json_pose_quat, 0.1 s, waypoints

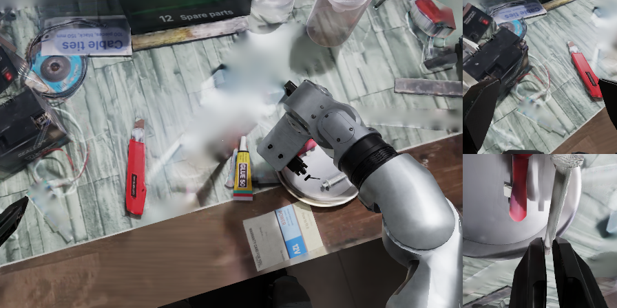R 366 -128 48, 17 -17 -97, 70 72 0, 6. L 219 290 190, 75 -28 -59, -32 -95 5, 82. Camera 159 1 713, 22 -1 -98, 3 -100 1
{"right": {"position": [0.366, -0.128, 0.048], "rotation": [0.114, 0.372, 0.920, -0.047], "gripper": 0.006}, "left": {"position": [0.219, 0.290, 0.190], "rotation": [0.093, 0.883, -0.132, 0.440], "gripper": 0.082}}

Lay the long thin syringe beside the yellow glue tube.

{"right": {"position": [0.354, -0.077, 0.048], "rotation": [0.120, 0.248, 0.961, -0.039], "gripper": 0.000}}
